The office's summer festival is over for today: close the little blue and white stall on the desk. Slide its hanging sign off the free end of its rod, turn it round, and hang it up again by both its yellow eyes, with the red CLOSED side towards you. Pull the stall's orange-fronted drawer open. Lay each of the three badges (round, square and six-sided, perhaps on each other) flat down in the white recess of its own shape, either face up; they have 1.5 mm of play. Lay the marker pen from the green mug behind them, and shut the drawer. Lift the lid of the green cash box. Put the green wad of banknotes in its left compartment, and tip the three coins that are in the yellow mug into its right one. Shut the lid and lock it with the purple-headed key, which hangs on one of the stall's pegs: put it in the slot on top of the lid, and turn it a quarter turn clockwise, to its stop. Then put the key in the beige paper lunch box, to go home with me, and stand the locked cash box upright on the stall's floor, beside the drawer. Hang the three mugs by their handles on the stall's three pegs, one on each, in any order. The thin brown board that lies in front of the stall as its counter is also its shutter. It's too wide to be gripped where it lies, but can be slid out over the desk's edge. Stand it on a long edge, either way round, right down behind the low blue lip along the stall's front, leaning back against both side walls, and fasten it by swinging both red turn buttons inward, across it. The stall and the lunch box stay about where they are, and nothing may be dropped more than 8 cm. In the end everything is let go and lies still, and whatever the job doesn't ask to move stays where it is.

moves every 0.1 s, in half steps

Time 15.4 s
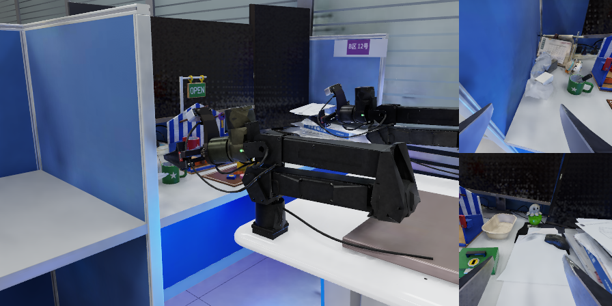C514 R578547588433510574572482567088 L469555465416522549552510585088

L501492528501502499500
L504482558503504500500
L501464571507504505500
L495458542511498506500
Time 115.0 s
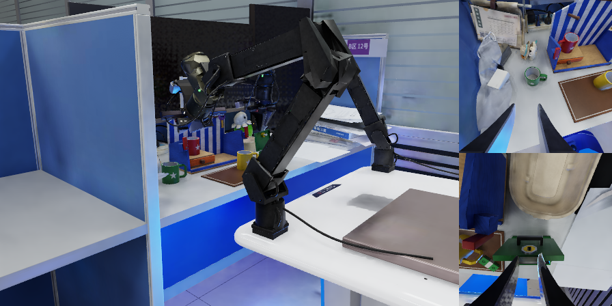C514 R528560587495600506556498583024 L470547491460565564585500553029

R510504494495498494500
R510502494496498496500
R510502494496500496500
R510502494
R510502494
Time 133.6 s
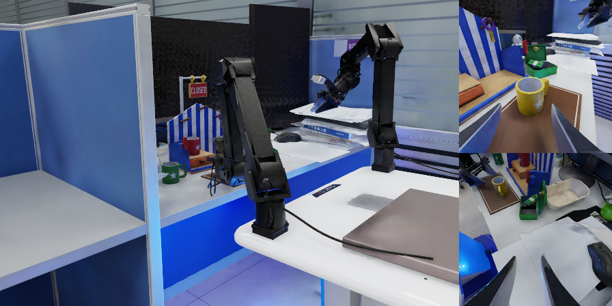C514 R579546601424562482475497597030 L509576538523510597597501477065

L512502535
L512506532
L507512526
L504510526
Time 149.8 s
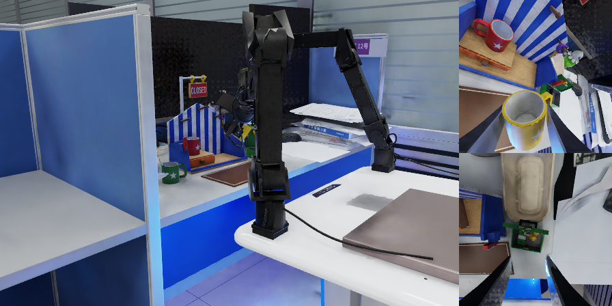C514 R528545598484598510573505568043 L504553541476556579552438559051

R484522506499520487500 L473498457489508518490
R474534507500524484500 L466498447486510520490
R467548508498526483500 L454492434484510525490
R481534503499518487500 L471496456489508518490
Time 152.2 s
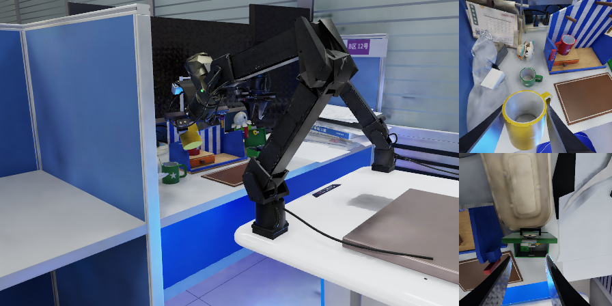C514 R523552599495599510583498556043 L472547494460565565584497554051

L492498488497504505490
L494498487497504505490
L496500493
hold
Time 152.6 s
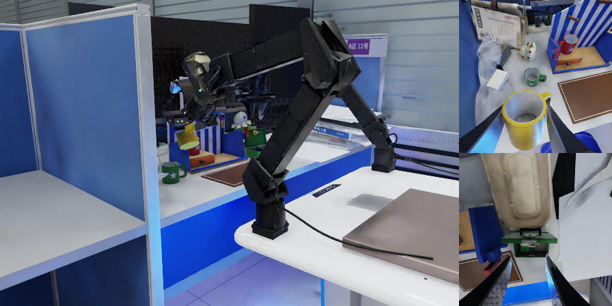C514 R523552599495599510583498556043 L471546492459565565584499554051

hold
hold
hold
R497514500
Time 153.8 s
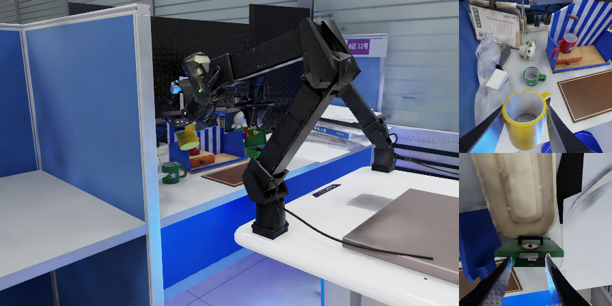C514 R522560600496599510583498556043 L471547492460565565585500553051

R499512501
R499504501
hold
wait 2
R500500500500500500495
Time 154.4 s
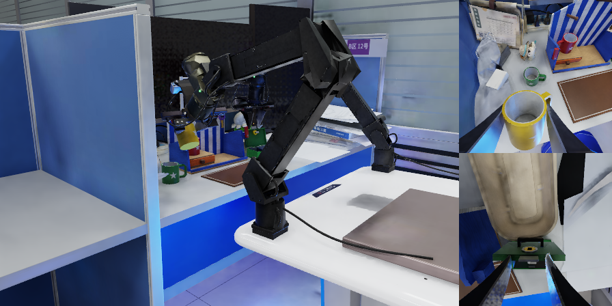C514 R522561600495599510583498556043 L471547492460565565585500553051

R500500500500500500495
R500500500500500500495
R500500500500500500495
R500500500500500500495
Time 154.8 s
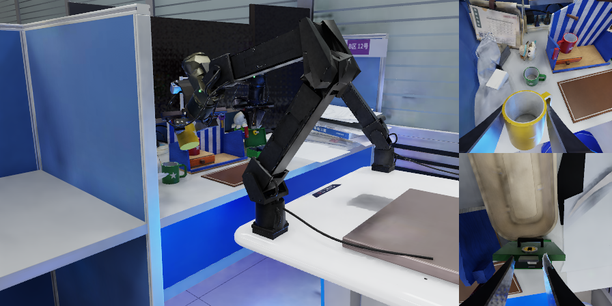C514 R522561600495599510583498556036 L471547492460565565585500553051

R500500500500500500495
R500500500500500500495
R500500500500500500495
R500500500500500500495
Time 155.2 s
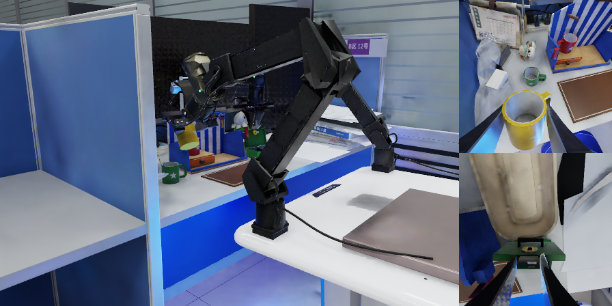C514 R522561600495599510583498556029 L471547492460565565585500553051

R500500500500500500495
R500500500500500500495
R500500500500500500495
R500500500500500500495
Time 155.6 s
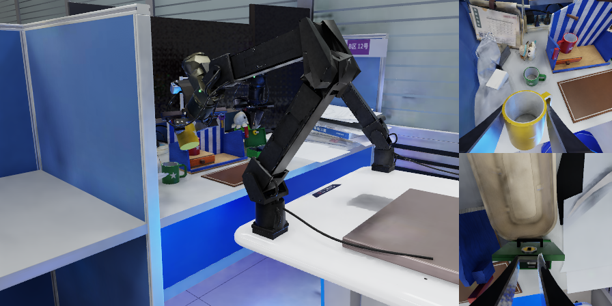C514 R522561600496599510583498556024 L471547492460565565585500553051

R499500499500500500495
R499500499500500500495
R500500500500500500509
hold
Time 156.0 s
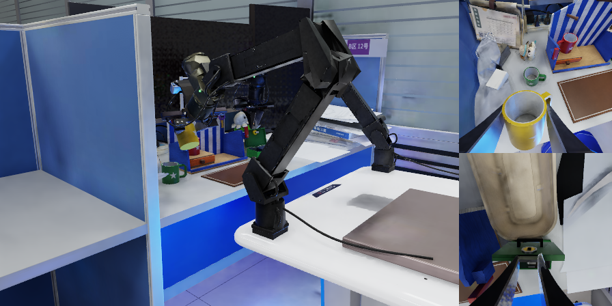C514 R522561600496599510583498556024 L471547492460565565585500553051

hold
hold
R508496485509500508500
R517494474520500514500
R523494466527500516500
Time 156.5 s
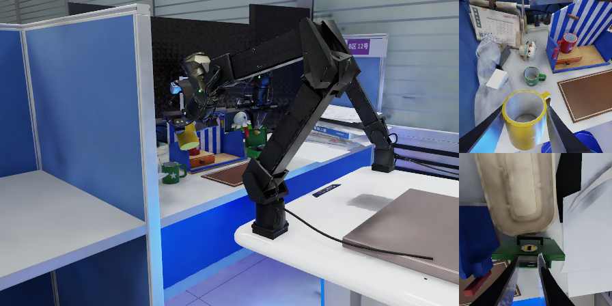C514 R524560597490598518583498556024 L471547492460565565585500553051

R520498469527502519500
R519504470527504519500
R517506471527504519500
R516510473529504520500
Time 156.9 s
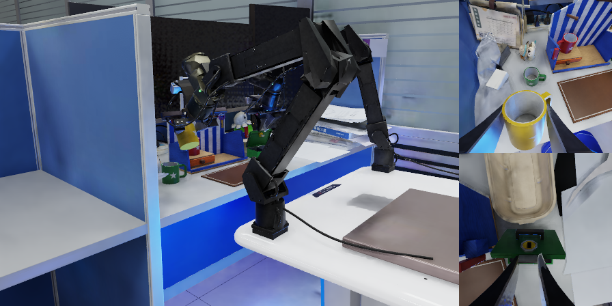C514 R529562589480592534583497556024 L471547492460565565585500553051

R516512475529502520500
R513516478530504522500
R511518479530504522500
R509522484530504522500
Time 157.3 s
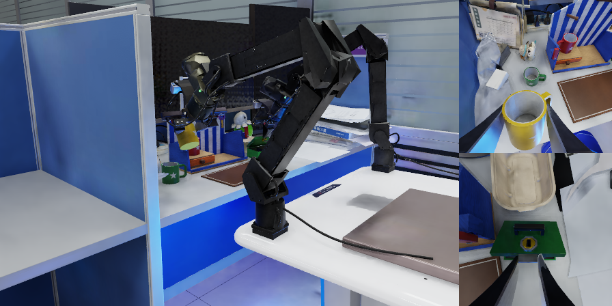C514 R533567583470582549583497556024 L471547492460565565585500553051

R506524486530504522500
R503522492527504521500
R500518494526504520500
R499514499522502518500
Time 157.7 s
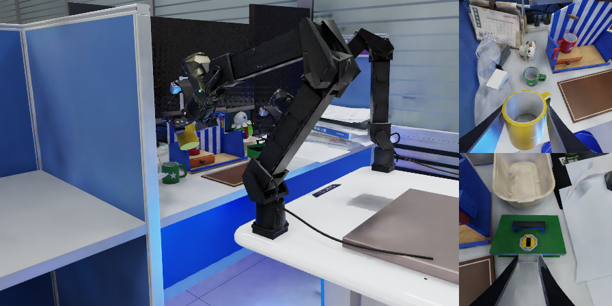C514 R535572580463570561583496555024 L471547492460565565585500553051

R497504500513502512500
R496504501511502509500
R496508501511502509500
R497510500511502509500
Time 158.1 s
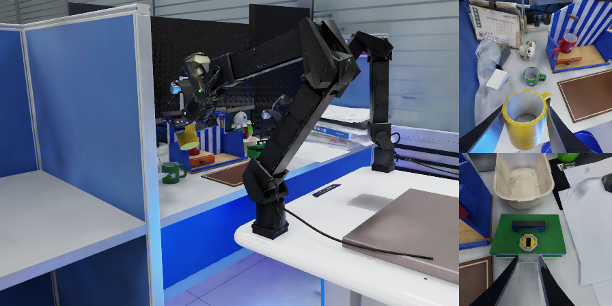C514 R536575580460564565584497554024 L471547492460565565585500553051

R499510501511502509500
R499510501511502509500
R497510500509502508500
R497504503507500505500
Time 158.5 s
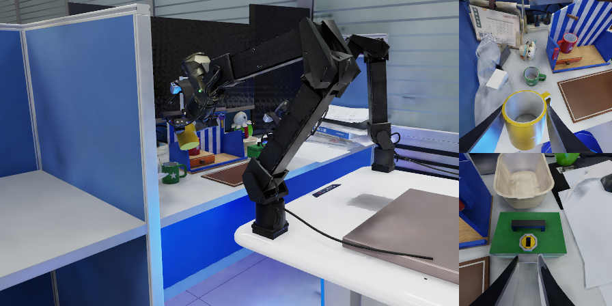C514 R536577579457559568584498554024 L471547492460565565585500553051

hold
hold
hold
hold
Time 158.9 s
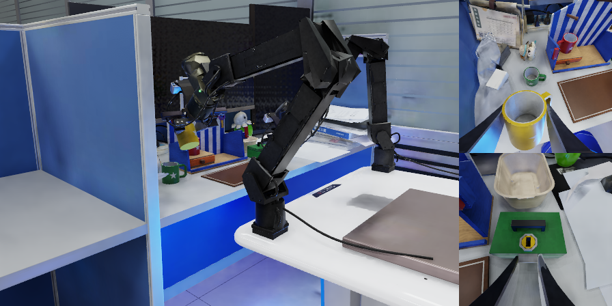C514 R536577579457558569584498554024 L471547492460565565585500553051

hold
hold
hold
R500498500501502501518
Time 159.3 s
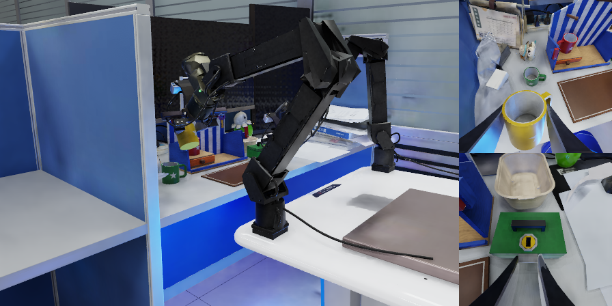C514 R535577579457558569584498555027 L471547492460565565585500553051

R500498500501502501518
R501500501500502500511
hold
hold
hold
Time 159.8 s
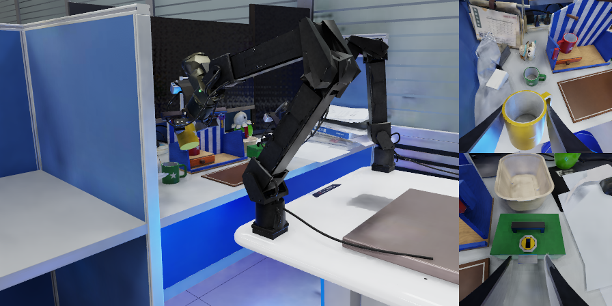C514 R535577580457557570584498554041 L471547492460565565585500553051

hold
R508488485
R516474470
R492444475505496503500
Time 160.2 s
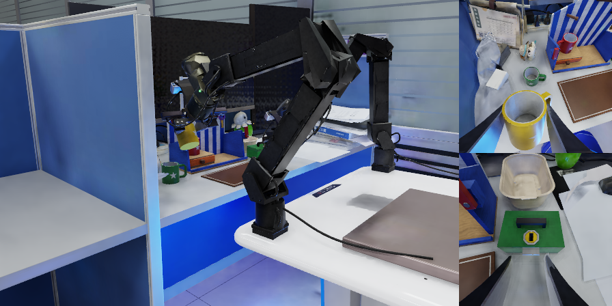C514 R536574576456558569584498555041 L471547492460565565585500553051

R464426489508496506500
R436416500509494508500
R428420503511492506500
R425430505512490505500
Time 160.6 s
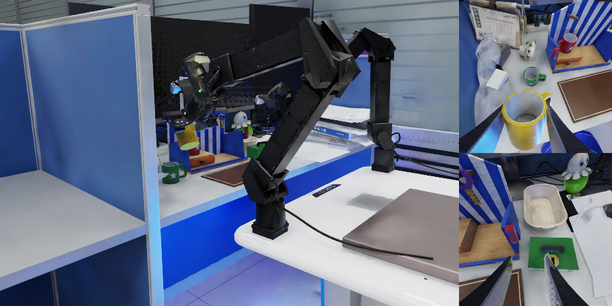C514 R524559576450551570581500558041 L471547492460565565585500553051

R422436505514490504500
R416438505514488506500
R412440506514488506500
R428458503511490506500
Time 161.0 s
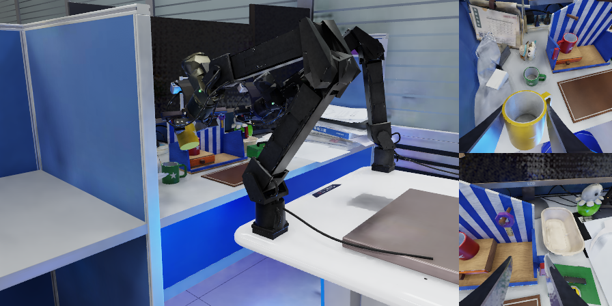C514 R508549577444544570578498563041 L471547492460565565585500553051

R448474501508492506500
R465486499504494504500
R469486498502494506500
R473486500502494506500
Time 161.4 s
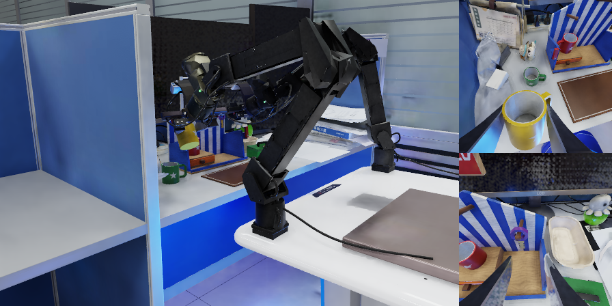C514 R502547577441541570576497565041 L471547492460565565585500553051

R476488500502494506500
R477488499501496504500
R477486499501496504500
R480486499503496503500
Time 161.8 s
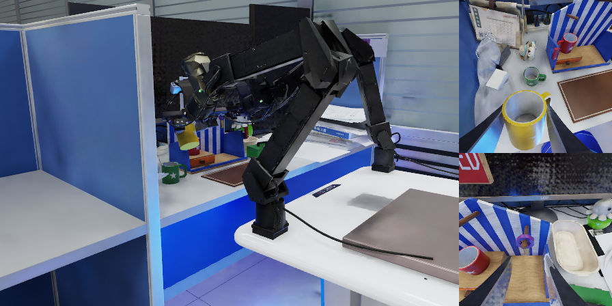C514 R499546577440539570575498566041 L471547492460565565585500553051

R485490498
R490492498
R493492498
R493492498
R494492500
R494492500
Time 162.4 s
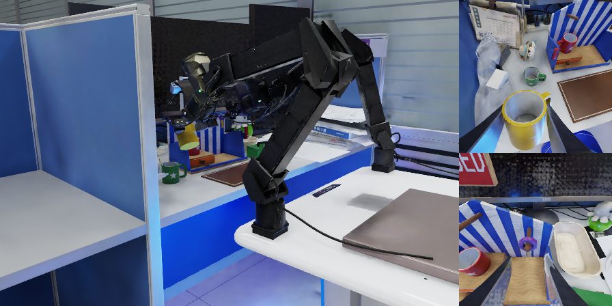C514 R498546577439539569574497567041 L471547492460565565585500553051

R496494498
R496496498
hold
hold
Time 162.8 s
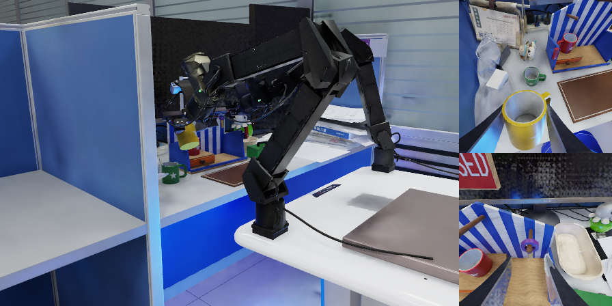C514 R497545577439538569574498567041 L471547492460565565585500553051

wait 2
R494506508
R488510513
R491510511
R491506508
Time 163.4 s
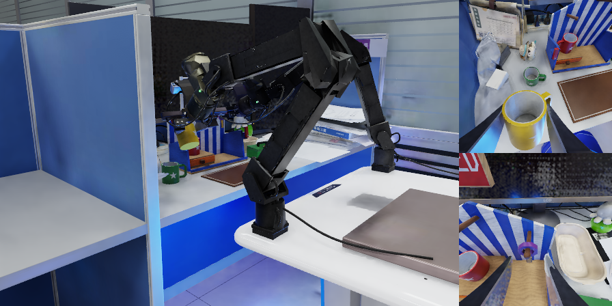C514 R496547579439538569574498567041 L471547492460565565585500553051

R490504509
R488506511
R491506511
R491504511
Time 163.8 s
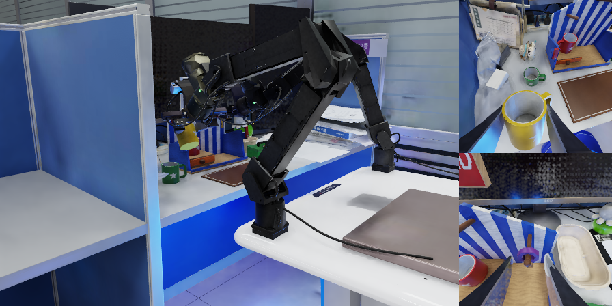C514 R494548581439538569574498567041 L471547492460565565585500553051

R490504509
R493504507
R497502503
hold
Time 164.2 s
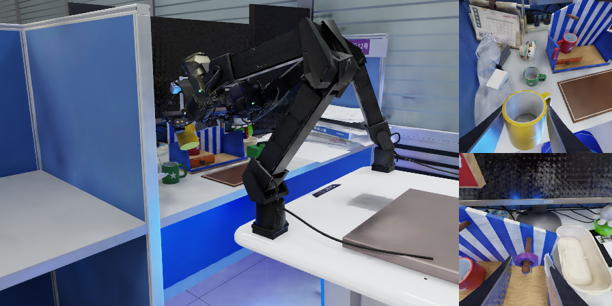C514 R493548582439539569574498567041 L471547492460565565585500553051

hold
hold
R499500499501500501473
R500500500501500501473
R500502500500500500483
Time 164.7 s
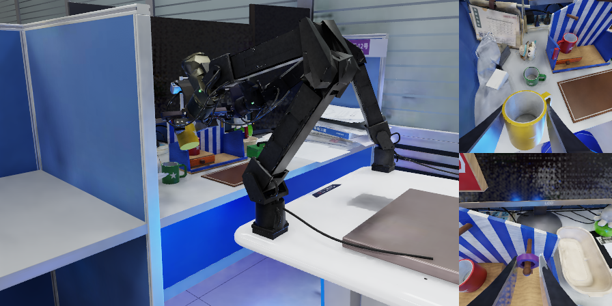C514 R492548582438538569574498567027 L471547492460565565585500553051

R501504499500500497488
R501504499500500497488
R501504499500500497488
hold
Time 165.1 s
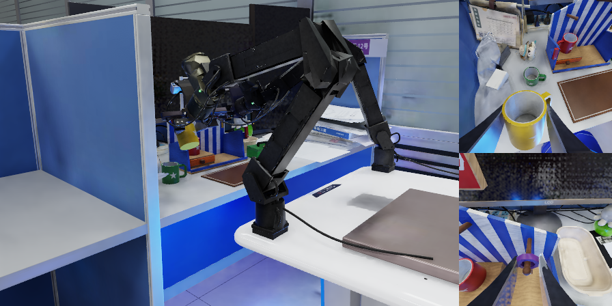C514 R492548582439538569574498567027 L471547492460565565585500553051

hold
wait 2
R503496497
R507490493
R515488487
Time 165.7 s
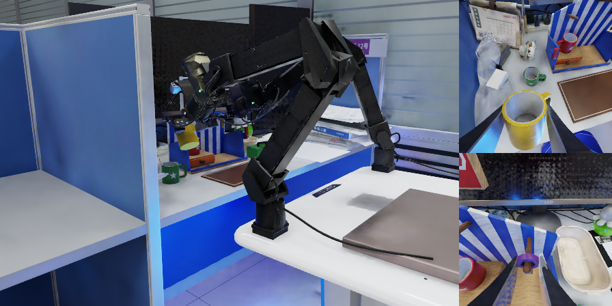C514 R493548582439539569574497567027 L471547492460565565585500553051

R520486480
R525486477500498503490
R530486476
R538484485500482506490
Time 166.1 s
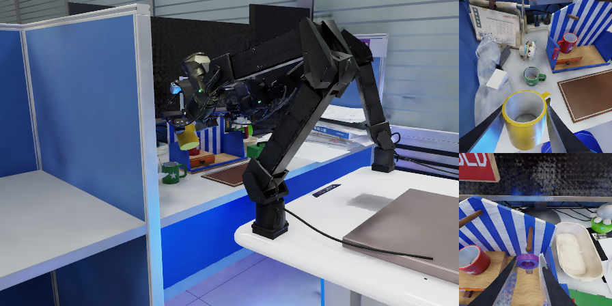C514 R498547577437539567572496570027 L471547492460565565585500553051

R544480493501468507490
R543478497501456510490
R539476495501454510490
R539478492502452509490
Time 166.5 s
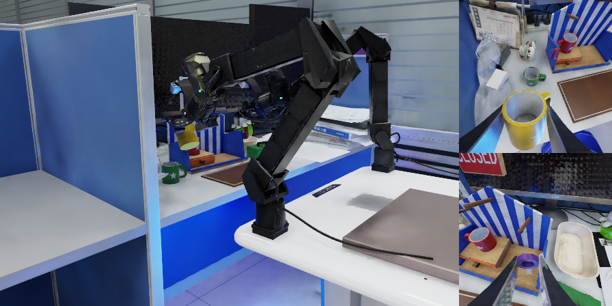C514 R508545577422539549553498585027 L471547492460565565585500553051

R539480490502452509490
R539484492502452509490
R537488494504450507490
R536494495504450507490
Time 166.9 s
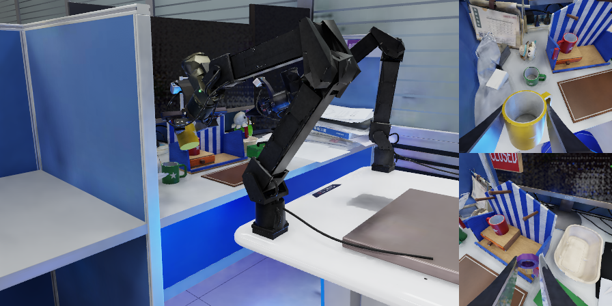C514 R517545577411537525527500596027 L471547492460565565585500553051

R533498495504450507490
R533504498504450507490
R531508499502450509490
R530514500502450509490
